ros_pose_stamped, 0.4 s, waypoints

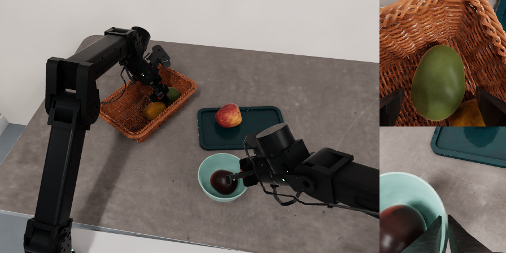R 245 -83 107, 46 40 -80, 46 -87 -17, 6. L 528 179 51, 20 -40 -89, -83 -55 6, 74. Camera -135 -2 722, 62 8 -78, 13 -99 0
right_pose: {position: {x: 0.2451, y: -0.0831, z: 0.1075}, orientation: {x: -0.925, y: -0.204, z: -0.280, w: 0.153}}
right_gripper: {position: 0.0057}
left_pose: {position: {x: 0.5282, y: 0.1793, z: 0.0513}, orientation: {x: 0.860, y: -0.455, z: 0.187, w: 0.133}}
left_gripper: {position: 0.0740}

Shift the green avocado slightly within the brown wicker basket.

right_pose: {position: {x: 0.2450, y: -0.0833, z: 0.1075}, orientation: {x: -0.925, y: -0.204, z: -0.280, w: 0.153}}
right_gripper: {position: 0.0000}
left_pose: {position: {x: 0.5363, y: 0.1684, z: 0.0283}, orientation: {x: 0.861, y: -0.455, z: 0.191, w: 0.128}}
left_gripper: {position: 0.0703}
